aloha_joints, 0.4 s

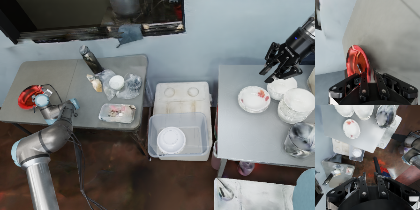R joints 79 -83 62 -53 -62 -123, 491 -233 470, -17 51 -85, -95 -31 0, 32. L joints 120 -10 43 -167 -68 -115, 750 1096 -68, 38 65 -66, -26 -61 -75, 21. Camera -7 -6 1072, 53 18 -83, 9 -98 -16
[2.092, -0.183, 0.744, -2.915, -1.190, -2.013, 0.24, 1.382, -1.441, 1.082, -0.921, -1.086, -2.148, 0.36]

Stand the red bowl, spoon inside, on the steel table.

[2.098, -0.165, 0.712, -2.904, -1.194, -2.009, 0.11, 1.382, -1.441, 1.082, -0.921, -1.086, -2.148, 0.36]
